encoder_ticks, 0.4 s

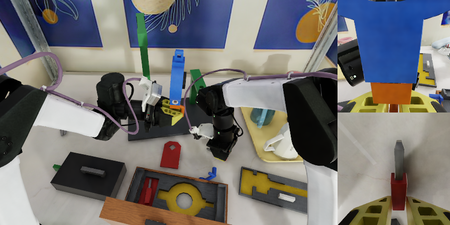R joints 29 118 82 -62 6 -30, 308 -160 19, -9 -17 -98, 86 -51 1, 12. L joints -25 107 51 51 66 9, 324 -14 190, -1 -100 -5, -100 2 -7, 8. Camera -81 -9 606, 70 4 -71, 5 -100 -1
2375,3391,2982,1338,2118,1707,12,1768,3260,2628,2625,2801,2153,8

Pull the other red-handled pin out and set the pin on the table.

2373,3397,2986,1339,2115,1706,0,1768,3260,2628,2625,2801,2153,0
